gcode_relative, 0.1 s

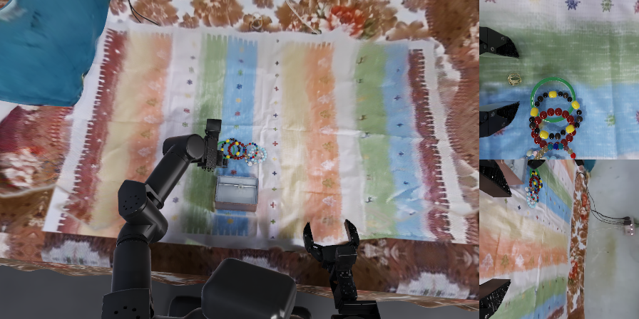R 372 -227 198, 94 14 -30, 16 -99 3, 82. L 584 148 18, 24 0 -97, 0 -100 0, 33. Camera 54 33 1357, 38 1 -92, 8 -100 2

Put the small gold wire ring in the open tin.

T2 G91 G1 X0.0 Y0.0 Z0.0 A0.0 B0.0 C0.0 S29.6
